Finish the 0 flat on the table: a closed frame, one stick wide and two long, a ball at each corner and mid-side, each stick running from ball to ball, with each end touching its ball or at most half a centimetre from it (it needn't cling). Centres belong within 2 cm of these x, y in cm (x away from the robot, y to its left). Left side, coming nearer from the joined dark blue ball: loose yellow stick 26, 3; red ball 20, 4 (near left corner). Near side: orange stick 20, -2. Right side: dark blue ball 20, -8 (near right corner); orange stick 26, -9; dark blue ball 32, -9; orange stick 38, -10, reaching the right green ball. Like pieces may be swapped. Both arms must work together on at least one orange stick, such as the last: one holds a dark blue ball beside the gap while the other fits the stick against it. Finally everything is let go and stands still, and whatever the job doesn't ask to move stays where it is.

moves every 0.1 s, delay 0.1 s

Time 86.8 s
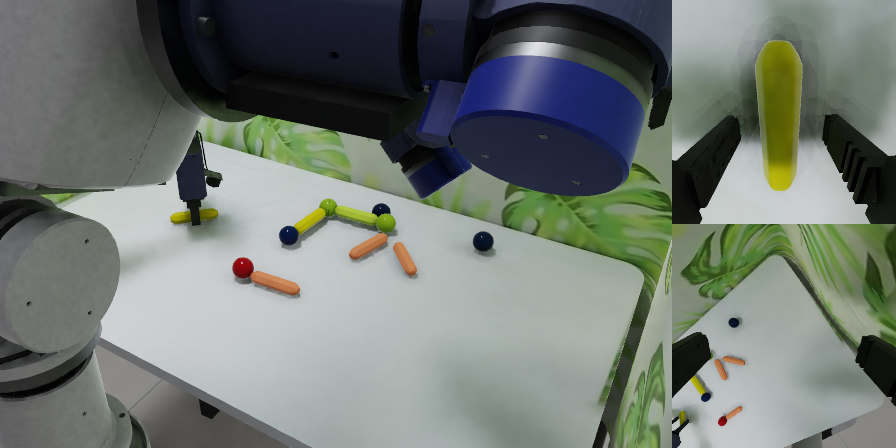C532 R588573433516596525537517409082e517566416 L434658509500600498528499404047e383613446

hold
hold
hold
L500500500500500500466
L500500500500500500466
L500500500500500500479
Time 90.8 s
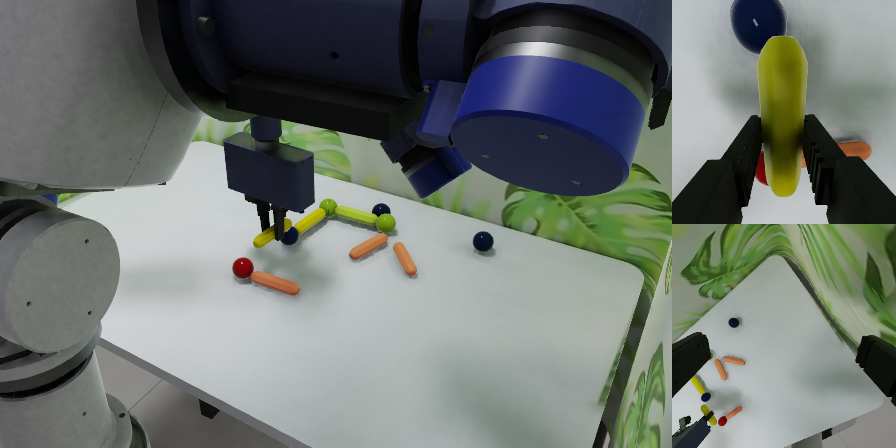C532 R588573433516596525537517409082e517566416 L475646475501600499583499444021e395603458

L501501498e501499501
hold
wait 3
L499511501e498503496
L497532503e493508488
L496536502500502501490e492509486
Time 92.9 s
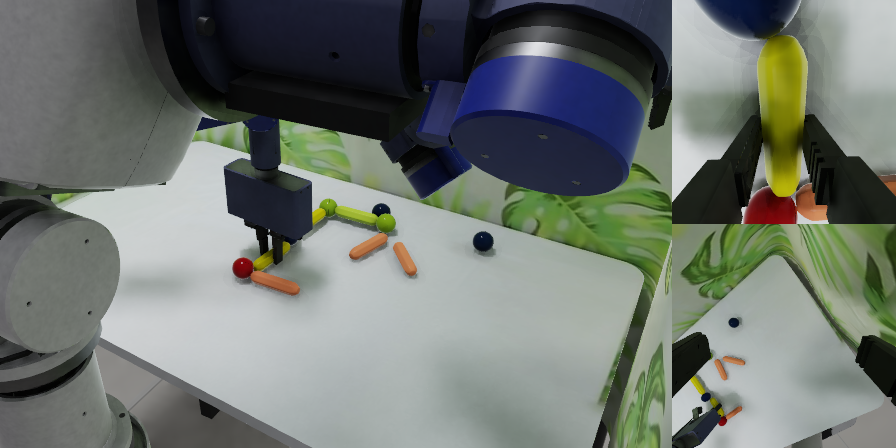C532 R588573433516596525537517409082e517566416 L474657476501600500582500443021e392606455

hold
hold
hold
L500500500500500500533
L500500500500500500533
L500500500500500500522
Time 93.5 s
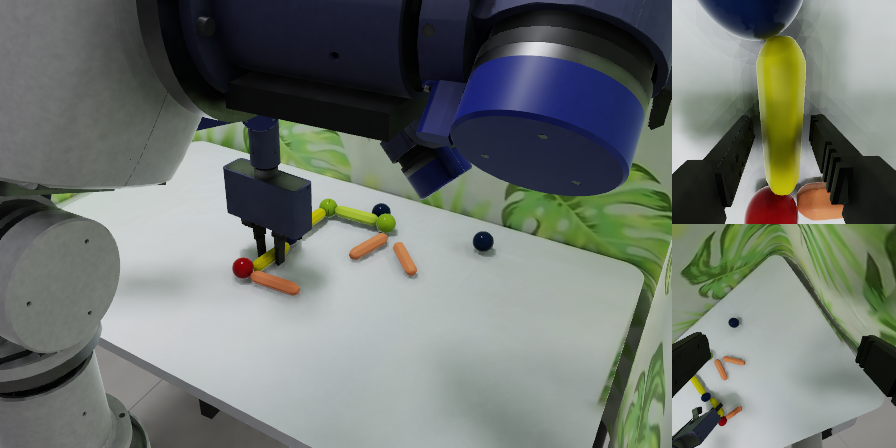C532 R588573433516596525537517409082e517566416 L474657476501600500582500443048e392606455

L500500500500500500505
L500494500
L500488500
L500486500
L500486500
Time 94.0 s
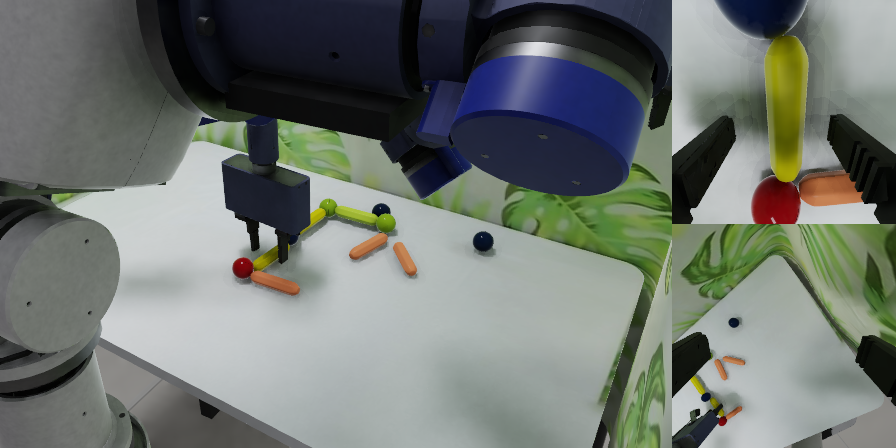C532 R588573433516596525537517409082e517566416 L473654476500600500582500443053e392605456

L501486500
L501487500
L500493500
hold
hold
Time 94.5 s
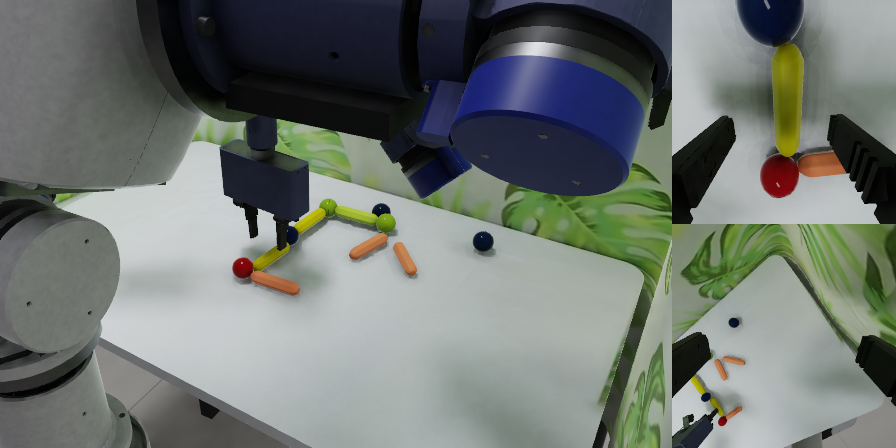C532 R588573433516596525537517409082e517567416 L473649476500600500582500443053e393605456

hold
R503502503500498499500e501503499
R509507512499493495500e502509495
R515515525498486491500e503518491
R518524538497479488500e504526486
R516533549497473486500e505532481
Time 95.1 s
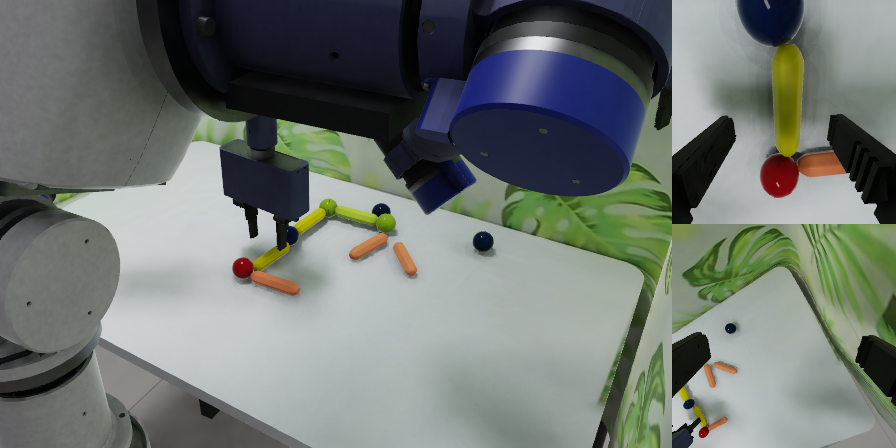C532 R593579443523594526556510418082e519574412 L473649476500600500582500443053e393605456

R509543557498470486500e505536475
R497554561499468488500e504538471
R483564560500467491500e504538467
R470571555501468495500e504537465
R459576546502471498500e503534464
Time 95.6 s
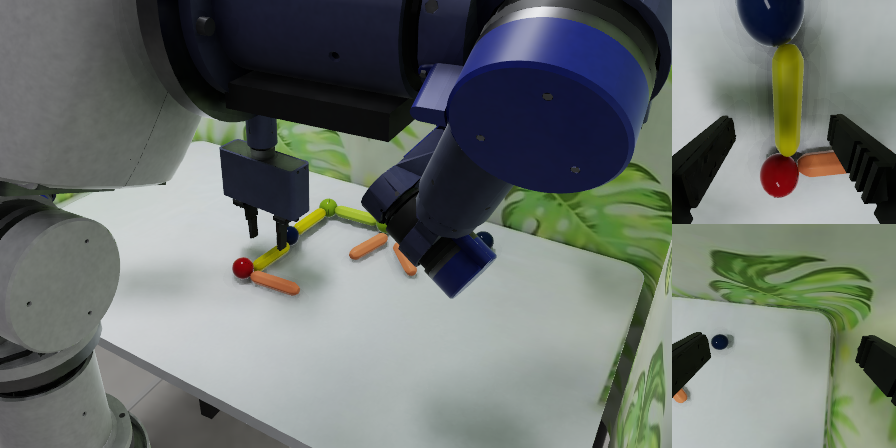C532 R588609476520589541594495465082e521592397 L473649476500600500582500443053e393605456

R453576534502475501500e501530463
R452571521502479503500e501525466
R456560513502483504500e500520471
R465547505501488503500e499514477
R480526501501494502500e499508486
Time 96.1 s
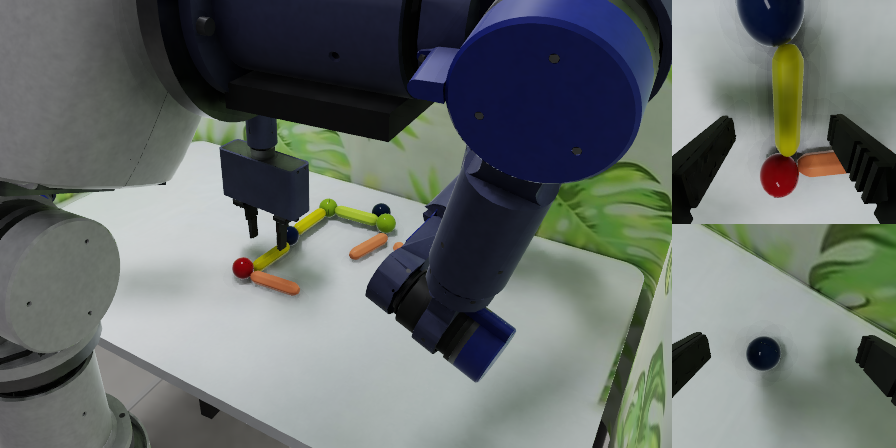C532 R565643487500587549600499502082e521605382 L473649476500600500582500443053e393605456

R492510500e499503494
R498502500
hold
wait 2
R501511500e499501498
R501532499e497504493
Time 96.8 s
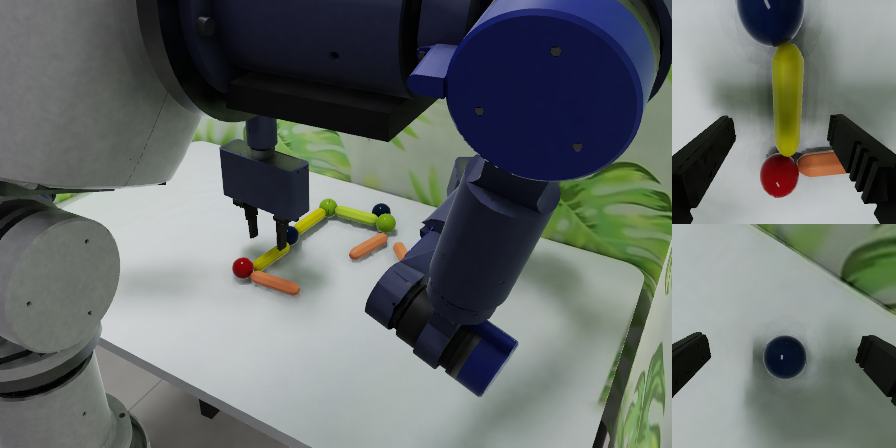C532 R563647487498587550600500504082e521607379 L473649476500600500582500443053e393605456

R500535498e496504492
R500518498e498502496
R500504499
hold
hold
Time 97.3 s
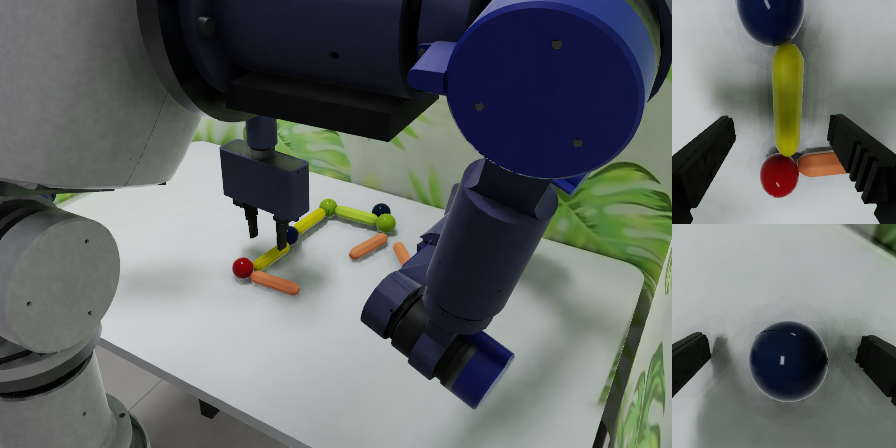C532 R563657486498587549600501504082e520608377 L473649476500600500582500443053e393605456

hold
R500500500500500500460
R500500500500500500460
R500500500500500500460
R500500500500500500475
R500500501500500500488
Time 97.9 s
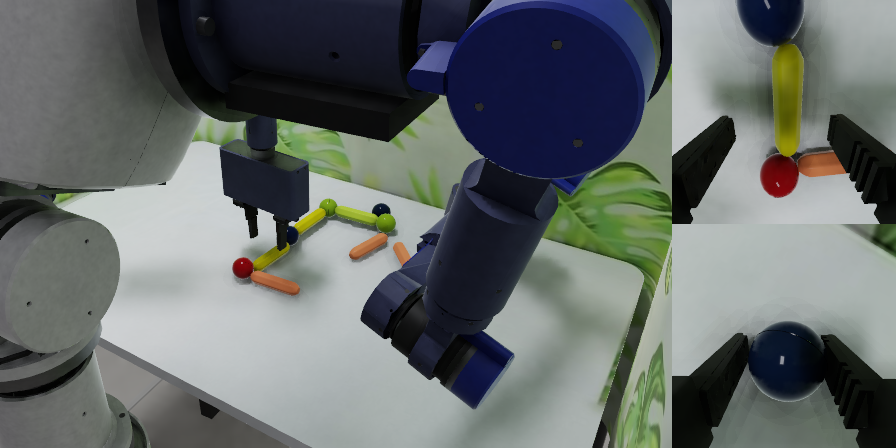C532 R563657486498587549600501504035e520607377 L473649476500600500582500443053e393605456

R500500500500500500492
R500500500500500500492
R500500500500500500492
R500494500
R500488500
R500486500
R500486500
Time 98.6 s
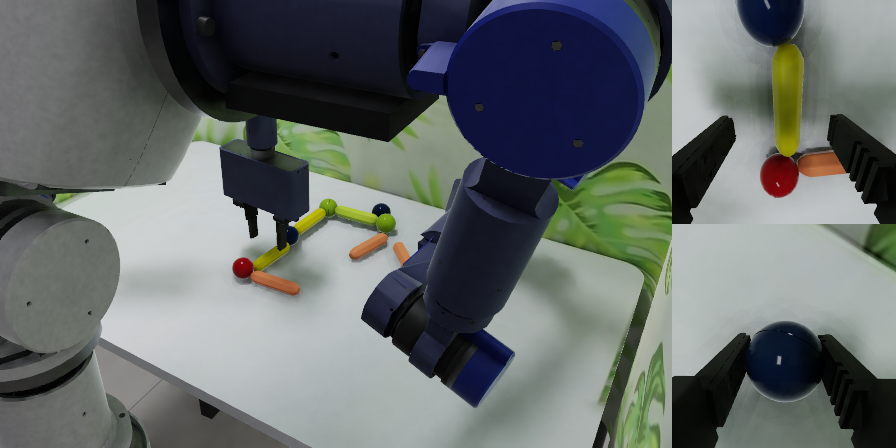C532 R563653486497587549600501504035e520607377 L473649476500600500582500443053e393605456

R500491500
R500497501
hold
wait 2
R490500497500497500490e497502496
R465498489499489499490e492506486
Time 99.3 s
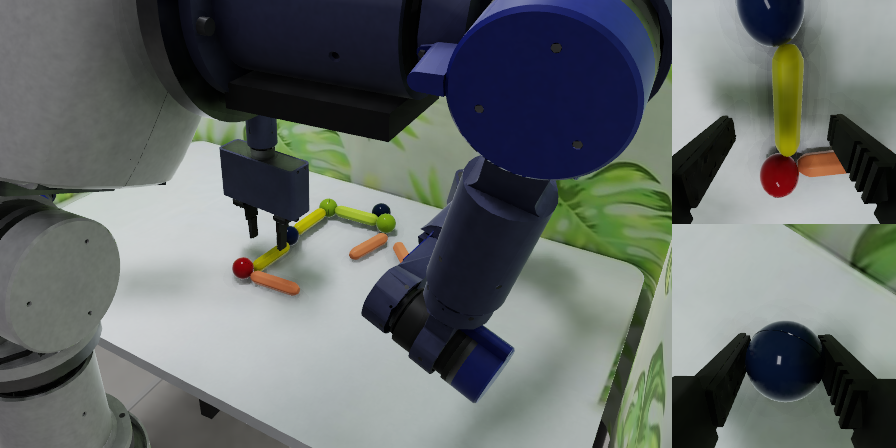C532 R562651486497587549600500505035e519608375 L473649476500600500582500443053e393605456

R433497478498480498490e486510473
R407494466498473498490e480512463
R392490453498468500490e477512457
R391486445499467501490e478509456
R400482442501469502490e480507457
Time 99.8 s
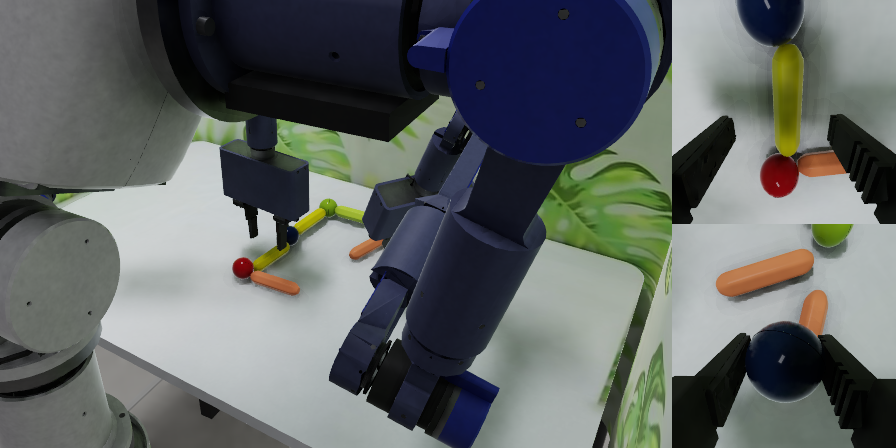C532 R513645465475588540584499554035e511612360 L473649476500600500582500443053e393605456

R422483449501475503490e484504466
R453488467501485502490e490501479
R483496487500495501490e496500491
R497499497
hold
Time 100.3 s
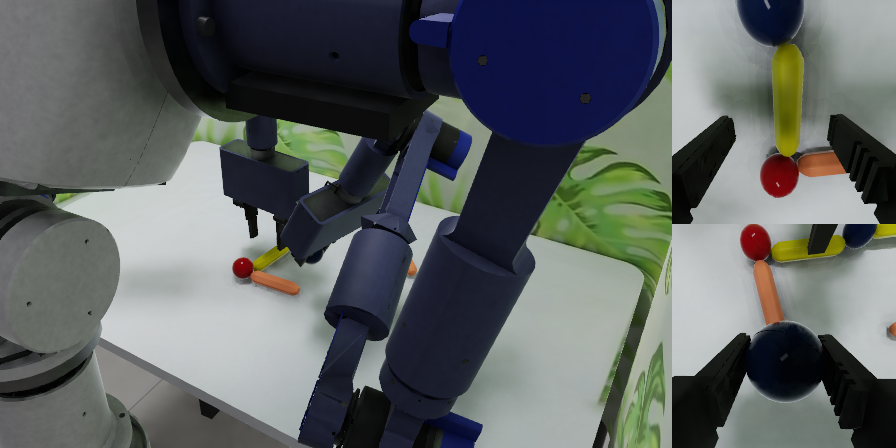C532 R491639450463587533568501573035e505613348 L473649476500600500582500443053e393605456

hold
hold
R500517502e497500494
R501549502e491500483
R500555498e489500481
R499527496e494500490
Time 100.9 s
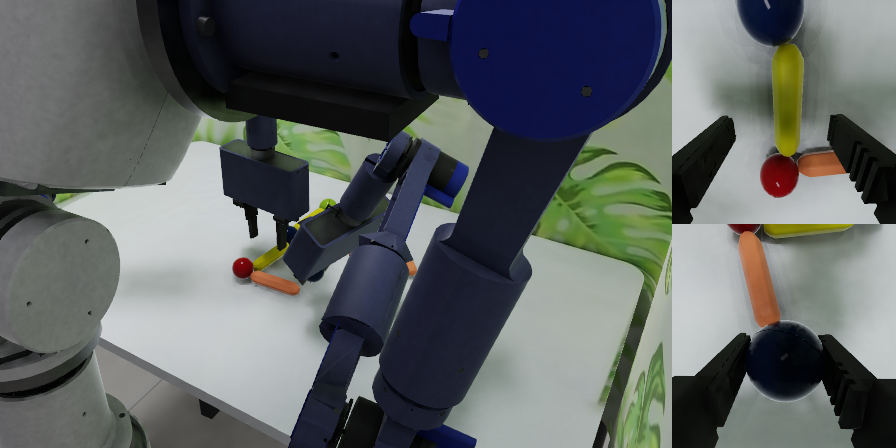C532 R491655450463587533568501573035e503613345 L473649476500600500582500443053e393605456

R500505498
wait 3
R499501501
R498500502
R498500501
R498501501
